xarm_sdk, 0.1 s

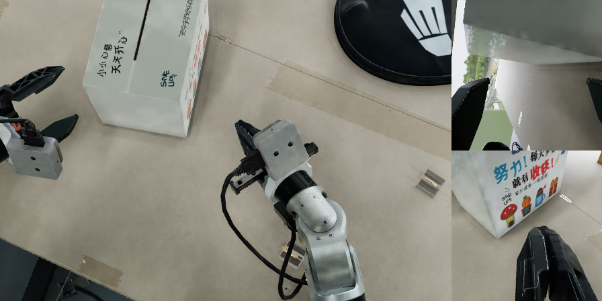R 352 80 79, 51 81 -29, 84 -54 -3, 0. L 302 308 86, 88 -37 -29, -38 -20 -90, 82. Camera 86 -7 927, 26 11 -96, 38 -92 0
right.set_servo_cartesian([351.7, 80.4, 78.7, -173.2, -73.0, 50.9])
right.set_gripper_position(0)
left.set_servo_cartesian([302.1, 307.9, 85.8, -108.1, -18.8, -106.6])
left.set_gripper_position(850)

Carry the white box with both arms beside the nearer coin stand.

right.set_servo_cartesian([362.7, 99.5, 84.6, -177.4, -73.9, 55.9])
left.set_servo_cartesian([312.9, 316.6, 86.1, -106.4, -14.0, -107.3])
